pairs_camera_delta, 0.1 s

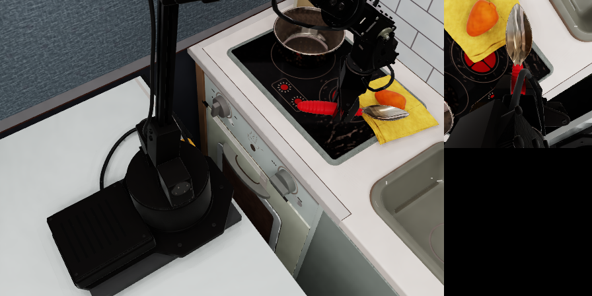R 174 -59 668, 0 56 83, -13 82 -56, 17. Camera 570, 0 -57 -83

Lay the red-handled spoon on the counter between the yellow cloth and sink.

position x=+20 y=+18 z=-2 rotation rx=+0.0 ry=-5.4 rz=-7.8 grip=-13
